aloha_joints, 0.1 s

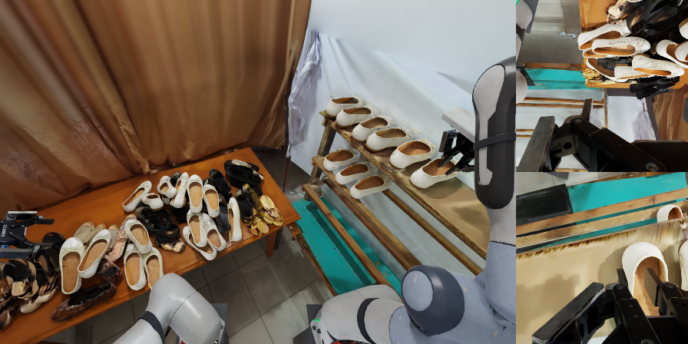R joints 15 -24 -30 -74 -13 58 51, 289 -480 675, 7 0 -100, 95 30 7, 25. L joints -37 -63 72 -85 14 63 89, 174 693 465, 36 -61 -71, 86 51 0, 88. Camera -129 70 1092, 68 -2 -73, 0 -100 3
[-0.641, -1.105, 1.255, -1.476, 0.251, 1.107, 1.556, 1.00, 0.254, -0.411, -0.532, -1.289, -0.224, 1.019, 0.893, 0.28]

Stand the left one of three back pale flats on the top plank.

[-0.641, -1.105, 1.255, -1.476, 0.251, 1.107, 1.556, 1.00, 0.258, -0.497, -0.338, -1.346, -0.187, 0.952, 1.079, 0.43]
